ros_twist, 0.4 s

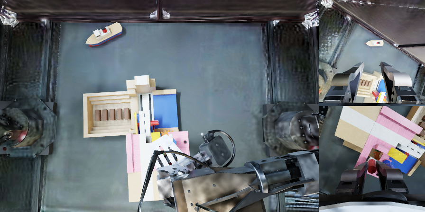R -88 -28 223, 0 1 -100, 86 51 1, 16. L 196 361 395, 44 -24 -86, 39 -81 43, 32. Camera 0 1 699, 12 0 -99, 1 -100 0

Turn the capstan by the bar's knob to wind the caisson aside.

right_twist: {linear: {x: 0.006, y: -0.025, z: 0.000}, angular: {x: 0.00, y: 0.00, z: 0.00}}
right_gripper: {position: 0.000}
left_twist: {linear: {x: 0.000, y: 0.000, z: 0.000}, angular: {x: 0.00, y: 0.00, z: 0.00}}
left_gripper: {position: 0.032}
